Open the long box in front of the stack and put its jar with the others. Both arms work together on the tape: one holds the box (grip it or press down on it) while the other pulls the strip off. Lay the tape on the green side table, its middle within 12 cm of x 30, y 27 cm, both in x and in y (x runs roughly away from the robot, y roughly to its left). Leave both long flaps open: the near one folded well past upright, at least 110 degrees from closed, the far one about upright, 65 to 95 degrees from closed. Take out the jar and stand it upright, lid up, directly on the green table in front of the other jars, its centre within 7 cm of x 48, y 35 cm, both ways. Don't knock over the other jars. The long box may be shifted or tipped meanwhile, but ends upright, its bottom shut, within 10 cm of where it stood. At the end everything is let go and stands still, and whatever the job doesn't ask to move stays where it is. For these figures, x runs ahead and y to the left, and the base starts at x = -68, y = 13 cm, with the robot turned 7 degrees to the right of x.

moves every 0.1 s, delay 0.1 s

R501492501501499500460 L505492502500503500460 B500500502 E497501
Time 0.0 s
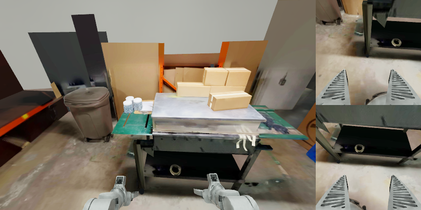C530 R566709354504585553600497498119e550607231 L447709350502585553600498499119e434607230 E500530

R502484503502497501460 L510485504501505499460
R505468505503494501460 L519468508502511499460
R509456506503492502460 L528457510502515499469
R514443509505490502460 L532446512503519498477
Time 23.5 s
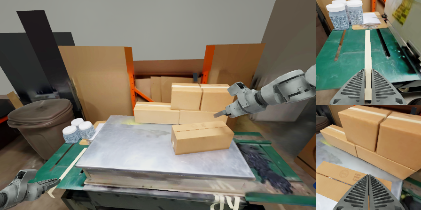C530 R577603392474575561592500539000e626560271 L356687356515571569598499479016e386580238 E500530

L501510500
L501504500
L501502499
L501502498
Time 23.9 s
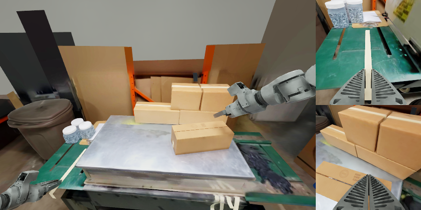C530 R577603392474575561592500539000e626560271 L356688356515570569598499480016e387581240 E500530

L501502499
hold
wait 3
L500501500500500500529
L500500500500500500529
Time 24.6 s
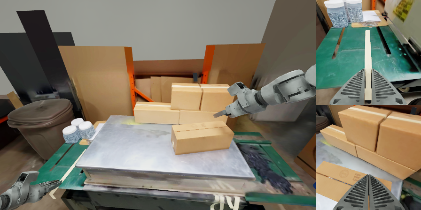C530 R577603392474575561592500539000e626560271 L356689356515570569598499479019e387581240 E500530

L500500500500500500522
hold
hold
hold
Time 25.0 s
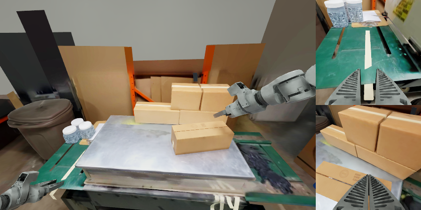C530 R577603392474575561592500539000e626560271 L356689356515570569598499479043e387581240 E500530

hold
L501492500
L503483500
L505467499
L507456498
L512443497499500501520
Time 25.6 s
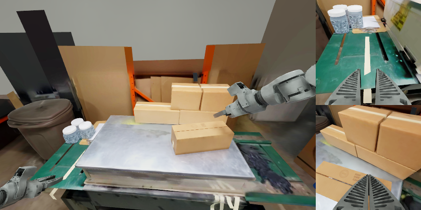C530 R577603392474575561592500539000e626560271 L358678357516569570598499480043e385577234 E500530

L516436496498500501520
L521431496498501500512
L522428497
L529433500498504501500
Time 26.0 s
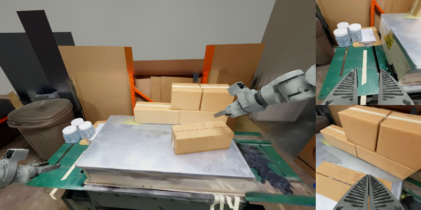C530 R577603392474575561592500539000e626560271 L363648358515569571598499480062e382569223 E500530

L537439502498506501500
L549449505498508500500
L559458507499511500500
L570467511500514501500
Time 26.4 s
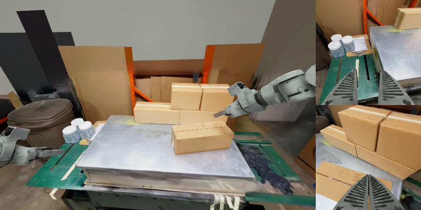C530 R577603392474575561592500539000e626560271 L379625359521570568596499472063e380561222 E500530

L578473514500516501500
L581477515500517500500
L580476517501518501500
L580477517501518501500
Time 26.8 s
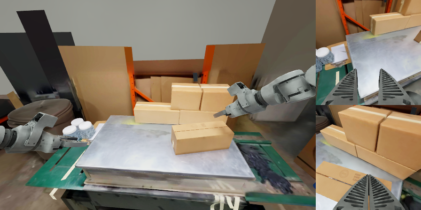C530 R577603392474575561592500539000e626560271 L415615363539571559585497448063e378557232 E500530

L580477516502517502500
L577477516503517502500
L575478515504517502500
L566479516506515502500
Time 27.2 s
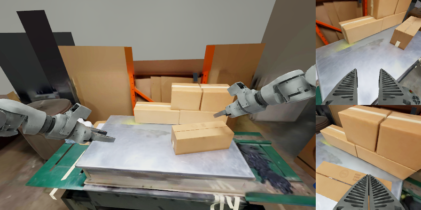C530 R577603392474575561592500539000e626560271 L449612365552571547570497428063e377550249 E500530

L560478516506513502500
L562480515506513502500e508507546
L564475518508514502500e512519550
L574479513507515500500
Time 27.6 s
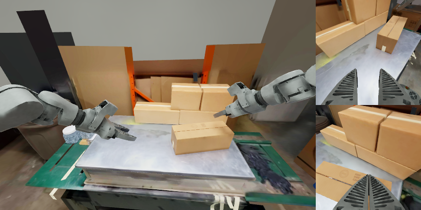C530 R577603392474575561592500539000e626560271 L470611367557572540557501418063e379548264 E500530

L576482511507515500500
L578485509506516501500
L578486508506516501500
L577486509506516500500
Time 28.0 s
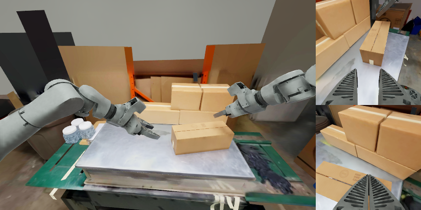C530 R577603392474575561592500539000e626560271 L499610368563571531537507407063e389555285 E500530

L577488508505516500500
L570488508504514500500
L564488507504513500500
L546491505503509500500
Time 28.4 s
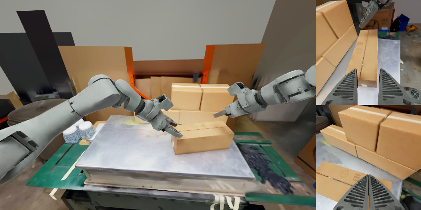C530 R577603392474575561592500539000e626560271 L527609369568571521517512402063e404554303 E500530

L532492505503506499500
L515496504502503500500
L506498502
L500498502
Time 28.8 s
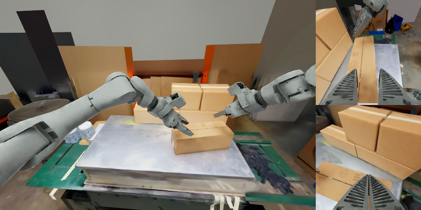C530 R577603392474575561592500539000e626560271 L538607370569570517509515402063e412552309 E500530

L499500502
L499501502
L499501502
L499501502
L499500502
hold
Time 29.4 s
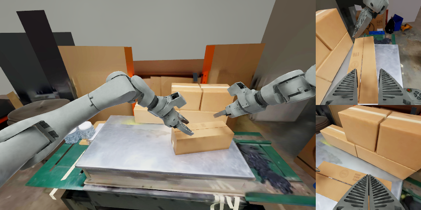C530 R577603392474575561592500539000e626560271 L538607370569570518510515402063e412552309 E500530

hold
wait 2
R496508504 L502507501
R491516507 L504513501
R488522511 L507518501
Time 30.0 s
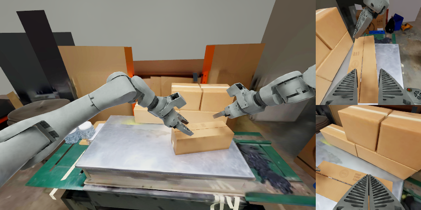C530 R576606393474575561592500539000e625561271 L538608371569570518510515402063e412552309 E500530

R487524513 L508521501
R491521509 L505519501
R496516505 L503516500
R499517501 L501514501
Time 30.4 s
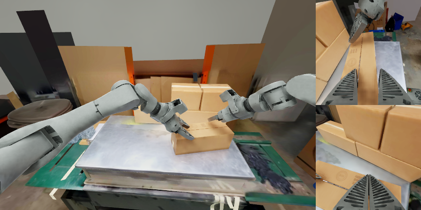C530 R572613397474574562592500539000e622566273 L540615371569570517510515402063e414555309 E500530

R500518499 L501514500
R500512499 L501509500500500499495
R500507499 L499508498499500500495
R500507498 L499507497499500500490
